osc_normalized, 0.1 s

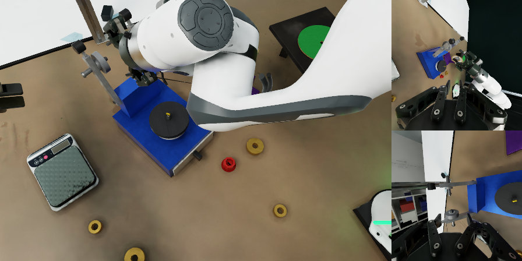R 586 -13 300, 63 29 -72, -71 -17 -68, 74. L 496 179 395, 1 -91 -42, 1 -42 91, 30. Camera 136 4 788, 39 -18 -90, -42 -91 0

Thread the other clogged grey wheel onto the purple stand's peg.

[0.000, 0.027, 0.005, -0.027, -0.008, 0.012, -0.64, 0.000, 0.000, 0.000, 0.000, 0.000, 0.000, 0.33]
